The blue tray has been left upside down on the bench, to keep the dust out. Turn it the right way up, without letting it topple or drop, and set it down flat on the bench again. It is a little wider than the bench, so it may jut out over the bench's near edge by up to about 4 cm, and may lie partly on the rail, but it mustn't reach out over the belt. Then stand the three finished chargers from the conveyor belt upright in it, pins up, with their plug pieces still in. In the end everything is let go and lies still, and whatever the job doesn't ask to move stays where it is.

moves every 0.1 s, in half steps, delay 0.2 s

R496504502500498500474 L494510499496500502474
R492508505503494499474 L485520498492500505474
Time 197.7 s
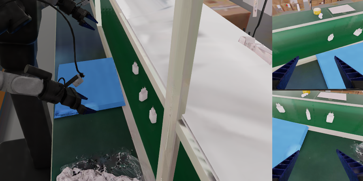C535 R453679475571557541549500413104e356597422 L443648631583555495493503400103e323625625

R490512505503492499485 L482526498491500506485
R488512504502494501500 L481526500490500508500
R488512504502494501500 L482524498489500507500
R490512505503494499500 L481524500491498506500
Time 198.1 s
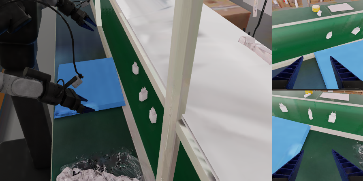C535 R452681476570556544553502415079e357596421 L440652630581558492492497400078e322624624

R493508503 L487514502495498504500
R493508503500496500473 L488514500493500503473
R492508505500494500473 L484522500492500505473
R490512505503492499485 L483526501491500506485
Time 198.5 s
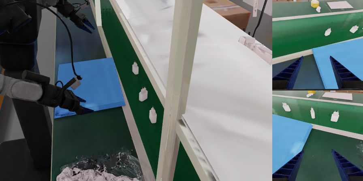C535 R450682477569555547555503417073e359596420 L437655629579560489493491401072e320623624

R490512505503492499500 L482524498489500507500
R488514504502494501500 L482526498490500508500
R490510505502494501500 L480526497491500506500
R493506503 L488516497495500504500
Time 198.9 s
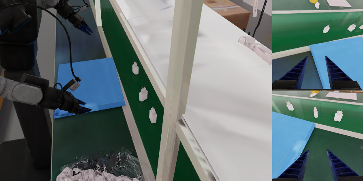C535 R448684478566554552559504420053e361595419 L434660629577562484493484402052e319622624

R493508503501496498473 L487518499492498505473
R490510505503494499473 L485522498491500506473
R488512504502492501485 L480528497490500508485
R491510504503492499500 L482526496489500507500
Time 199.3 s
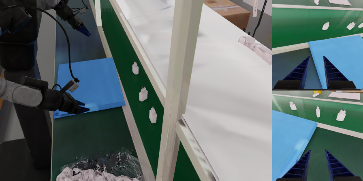C535 R446686480565553555562505422035e363595418 L431664629575564481494479402034e318621623

R490512505503494499500 L480526495489500507500
R490514505502494501500 L480526497491500506500
R493508503 L488518497495500504500
R495506501500496500474 L488518497494500506474
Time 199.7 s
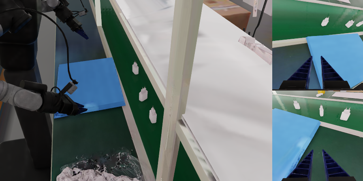C535 R444688481562552559566507425027e366595418 L428668628572566477495472404026e318621623

R491508504501494498474 L484522495491500506474
R490512505503494499487 L480526497489500507487
R490512505503494499500 L480526495489500507500
R490510505503494499500 L480526497490500508500
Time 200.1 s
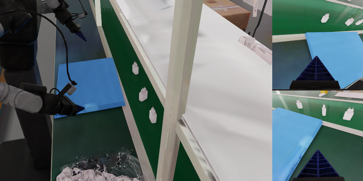C535 R443689482560551562568507427000e368596417 L425672628570567473496467406000e317621623

R490512505502494501500 L480526495490502508500
R493508503 L488516497495502504500
R493506503500496500500 L489516498493500503500
R491508504503494499500 L486520496490500505500
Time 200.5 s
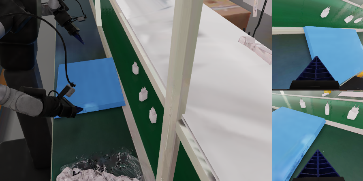C535 R441691483557550565571509430000e370597417 L421677627566568469497460408000e318621624

R490512505503492499500 L482526496489500507500
R488514504503492499500 L482526496491500506500
R490512505503494499500 L482526496491500506500
R489512503502494501500 L483524494489500507500
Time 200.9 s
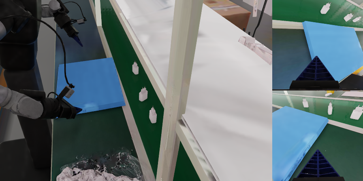C535 R439693484555548568574510434000e372598417 L419681627564568464499455411000e318621624

R493506503 L489516495492500505500
R493508503500496500500 L489516498495500504500
R492508505503494499500 L486520496492500505500
R490510505503494499500 L482524496489500507500
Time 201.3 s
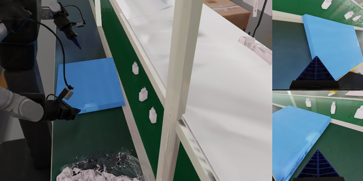C535 R437695485552548571577510437000e374599417 L416685626561569461501450413000e319622624

R490512505502494501500 L482524496489500507500
R490510505502494501500 L483522497491500506500
R492508505 L486520496492500505500
R493508503501496498500 L488516497493502503500
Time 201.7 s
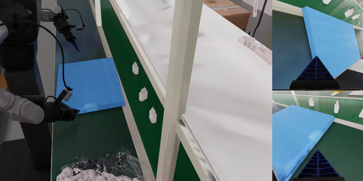C535 R435697486549546574579512440000e375601417 L412689625558568456503444417000e320622624

R493508503503496499500 L488516497492502505500
R493508503502496501500 L490514496494500506500
R493506503 L490514496495500504500
R495504504501496498500 L490512496
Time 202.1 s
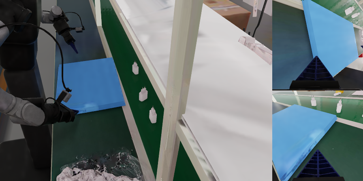C535 R434698487547545576581512443000e376602418 L410693625556568453504440420000e321623625

R496506502 L492512498496500502500
R496506502 L493510496493500503500
R496504502502498501500 L493508496493500503500
R496504502 L494508499
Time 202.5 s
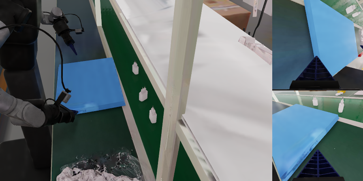C535 R433699487546545577582512444000e377603418 L408695625555568451506438421000e322623625

R496504502500496500500 L494508499496500502500
R495504501 L493508496
R497504501 L493508496496500502500
R497504501502498501500 L495508497
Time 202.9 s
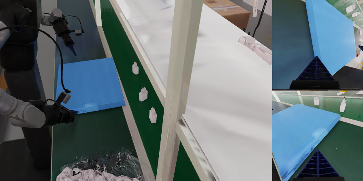C535 R432700488544544578583513446000e378604418 L407696625554567449507436423000e323624625

R496504502 L495510497496502502500
R496504502501498498500 L493508496
R495504504 L492508498496500502500
R496504502500498500500 L494508499
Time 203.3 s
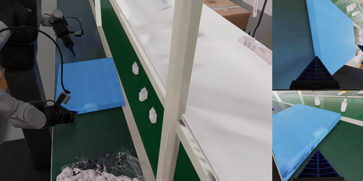C535 R431700488543544579584513447000e378605418 L406698624553567448507435424000e324624626

L497506498
hold
hold
hold
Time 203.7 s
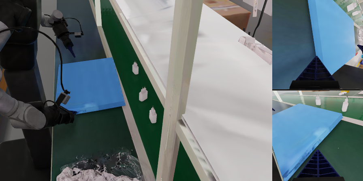C535 R431701489543543579584513448000e378606419 L405699624552567447508434425000e324625626

R499512502 L501512494
R500524504 L505522491
R500528507 L505528491
R501520505 L503520495
R499516509 L501518494
R497516512 L502518492
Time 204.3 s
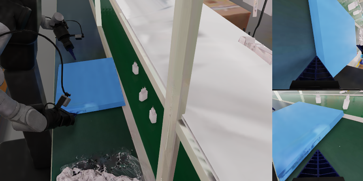C535 R431705489542544579584513448000e379609420 L406703623552566446508434426000e326627625

R496516514 L503518488
R499510509 L500510493
R498504511 L501506491
R499504513 L502504489
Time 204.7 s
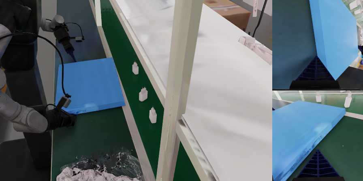C535 R430708491542543580584513448000e379612422 L406706621552566446508434426000e327628624

R498502515 L501504487
R497498512 L502500489
R496496514 L502498489
R498498511 L500500493
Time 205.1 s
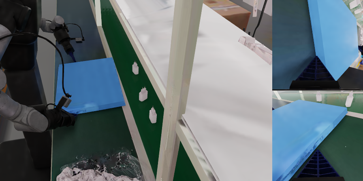C535 R430709493542544579584513448000e378613422 L407707619552566446508434426000e326629623

R499496509 L499496490
R497492512 L501494487
R499486513 L501488487
R498480515 L502484485
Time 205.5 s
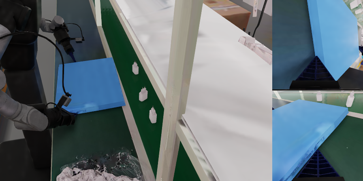C535 R430708494542545579584513447000e378613422 L407707618553567448508435425000e325628622

R497472517 L504480486
R497466517505498499500 L503478488
R497474517505498499500 L501484487
R498484515 L501490487
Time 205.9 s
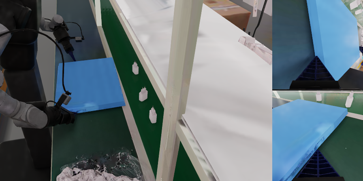C535 R430706494543546578584512447000e377610421 L407704618553568448509435424000e324628622

R498488515 L501494487
R500488516 L501494487
R500488516 L501494487
R500488516 L501494487
R500488516 L501494487
R500488516 L501494487
R498476518506498494500 L502482485
R498464518507498488500 L500470484496502495500
R497452520509498485500 L500460484499504490500
